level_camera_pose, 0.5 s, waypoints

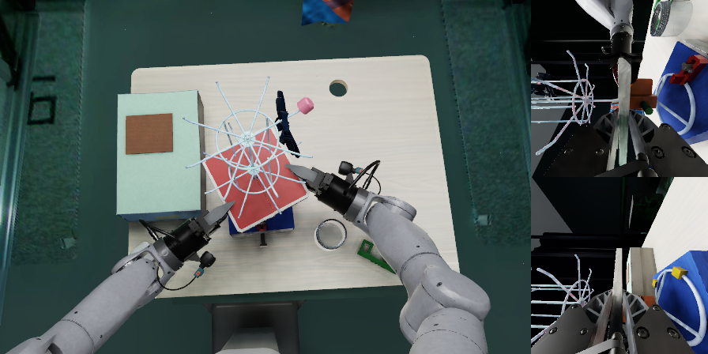R 53 1002 261, -87 1 49, 2 100 1, 12. L -78 1005 184, 77 -2 64, 2 100 1, 12. Camera 1163, 0 97 23, 100 0 0
R513750315413501549502600501012 L480751296577498564502600501012

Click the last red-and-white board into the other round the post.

R512751314413501548502600501000 L482751297577498564502600501000
